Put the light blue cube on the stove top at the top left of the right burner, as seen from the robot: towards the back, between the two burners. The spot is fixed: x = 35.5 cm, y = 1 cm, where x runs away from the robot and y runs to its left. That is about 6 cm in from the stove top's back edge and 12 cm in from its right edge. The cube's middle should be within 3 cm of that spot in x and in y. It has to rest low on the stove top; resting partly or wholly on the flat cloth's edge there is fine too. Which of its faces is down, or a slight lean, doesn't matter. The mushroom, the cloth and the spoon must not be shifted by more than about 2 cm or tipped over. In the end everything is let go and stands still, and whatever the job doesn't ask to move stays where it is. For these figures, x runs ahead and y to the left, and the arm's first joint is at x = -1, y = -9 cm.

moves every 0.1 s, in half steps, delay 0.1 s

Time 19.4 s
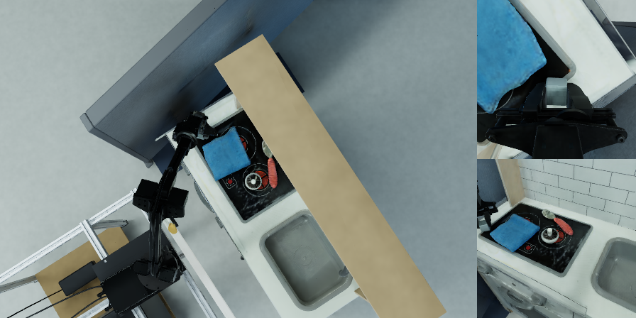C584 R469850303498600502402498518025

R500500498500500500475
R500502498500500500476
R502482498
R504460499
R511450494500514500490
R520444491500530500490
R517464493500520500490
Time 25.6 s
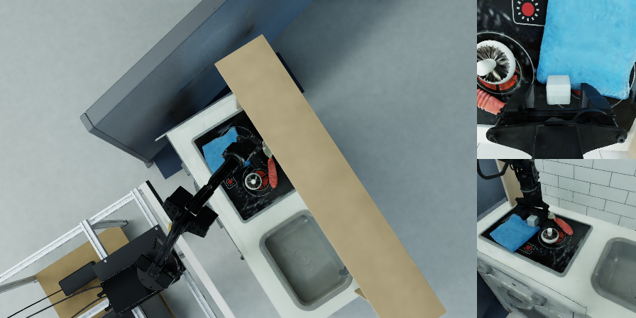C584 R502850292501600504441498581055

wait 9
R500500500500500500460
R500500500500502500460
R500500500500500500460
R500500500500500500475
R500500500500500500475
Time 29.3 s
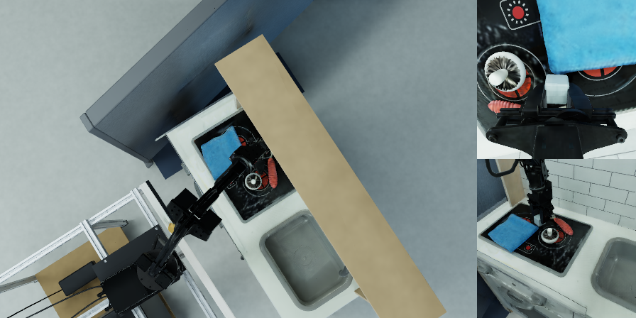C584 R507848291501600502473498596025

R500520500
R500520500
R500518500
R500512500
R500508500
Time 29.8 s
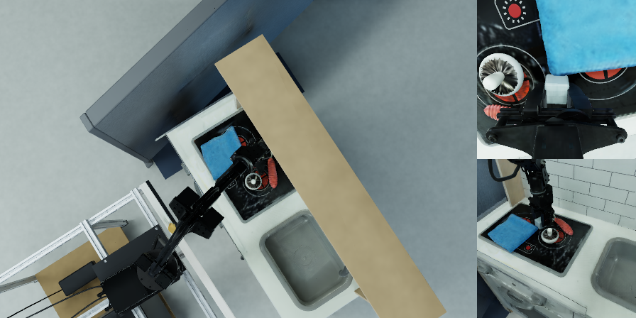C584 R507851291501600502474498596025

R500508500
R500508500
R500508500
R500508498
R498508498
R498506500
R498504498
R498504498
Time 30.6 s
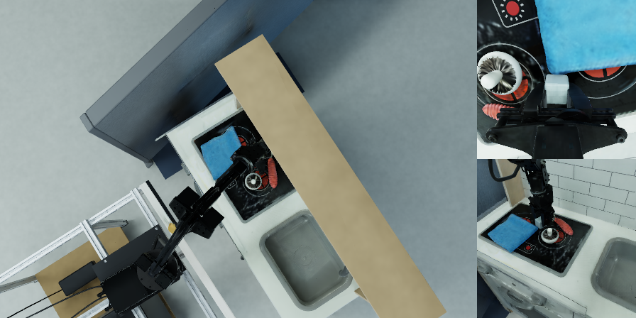C584 R508851292502600503474498596024

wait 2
R500502500500500500516
R500500500500500500516
R500488500500500500513
R502466502
R498446500
R496422497
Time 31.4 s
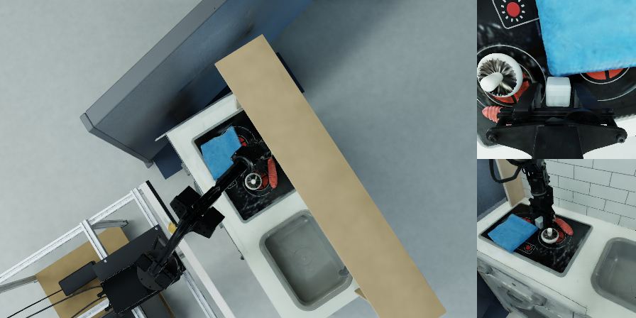C584 R507851291501600502474498596039

R490412488
R481412478
R483444483
R493474493
R498490498
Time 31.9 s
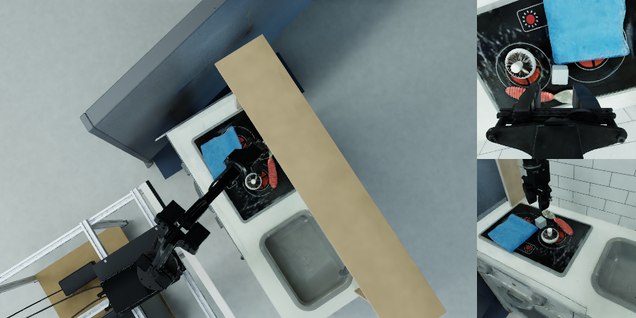C584 R505835289503600505474496596039

R497494495
R497494495
R498496498
hold
hold
hold
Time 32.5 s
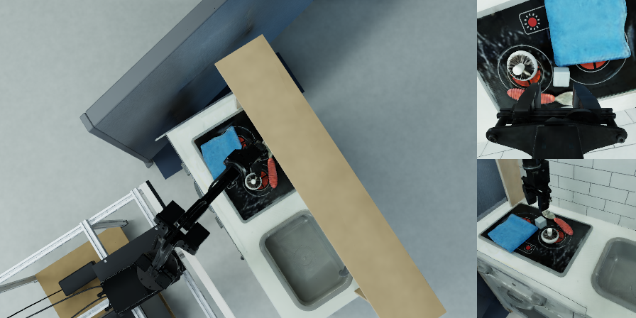C584 R505835289502600504474497596039

hold
hold
hold
hold
hold
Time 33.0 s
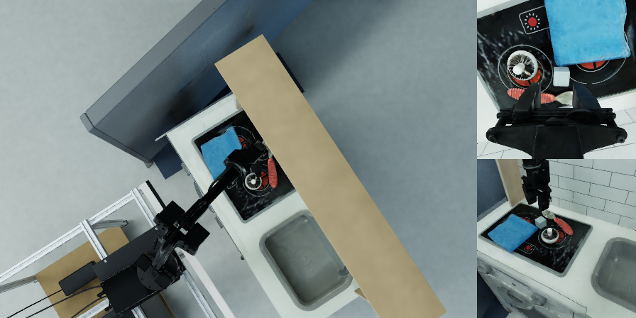C584 R505835289502600504474497596039

hold
hold
hold
hold
hold
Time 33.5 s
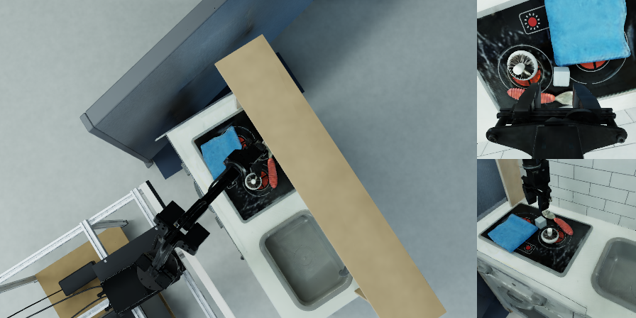C584 R505835289502600504474497596039

done
